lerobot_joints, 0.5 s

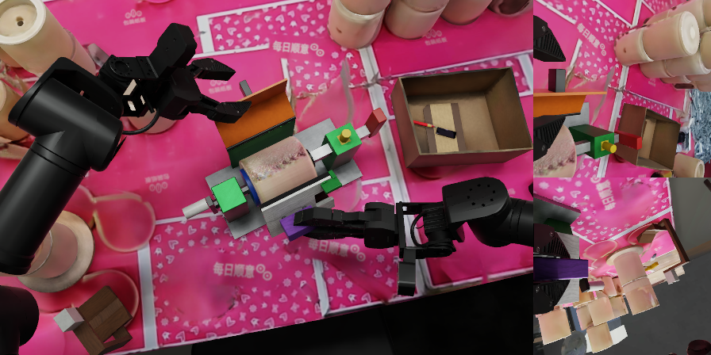R joints -48 -72 97 -108 29 -26 -20, 315 -68 174, 30 92 -23, 41 9 91, 24. L joints -79 35 -75 -81 47 39 -46, 570 -7 278, 15 -71 -69, -98 -21 0, 64. Camera 213 28 1021, 24 -6 -97, -25 -97 0
{"right_j1.pos": -47.9, "right_j2.pos": -71.7, "right_j3.pos": 96.7, "right_j4.pos": -108.1, "right_j5.pos": 28.7, "right_j6.pos": -25.6, "right_j7.pos": -19.9, "right_grip.pos": 22, "left_j1.pos": -78.6, "left_j2.pos": 34.8, "left_j3.pos": -74.6, "left_j4.pos": -80.6, "left_j5.pos": 46.9, "left_j6.pos": 38.5, "left_j7.pos": -45.8, "left_grip.pos": 60}

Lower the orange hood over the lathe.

{"right_j1.pos": -47.9, "right_j2.pos": -71.7, "right_j3.pos": 96.7, "right_j4.pos": -108.1, "right_j5.pos": 28.7, "right_j6.pos": -25.6, "right_j7.pos": -19.9, "right_grip.pos": 0, "left_j1.pos": -79.4, "left_j2.pos": 30.9, "left_j3.pos": -75.0, "left_j4.pos": -76.5, "left_j5.pos": 46.3, "left_j6.pos": 39.1, "left_j7.pos": -45.4, "left_grip.pos": 60}
